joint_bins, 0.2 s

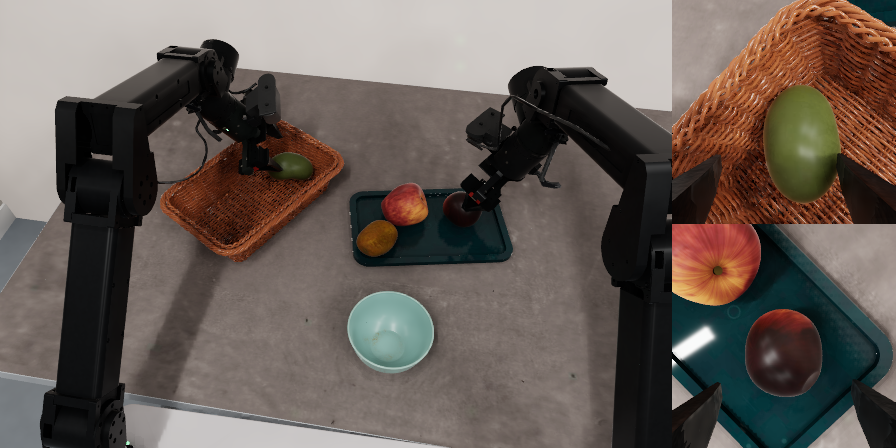R joints 12 130 115 -63 -16 -42, 474 -162 82, 12 31 -94, 82 -56 -7, 77. L joints -3 137 119 -51 29 75, 538 199 72, 27 -50 -82, -96 -18 -21, 67. Camera -135 -2 722, 62 8 -78, 13 -99 0

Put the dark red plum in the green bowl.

130 135 127 135 128 129 220 127 121 135 113 128 124 225
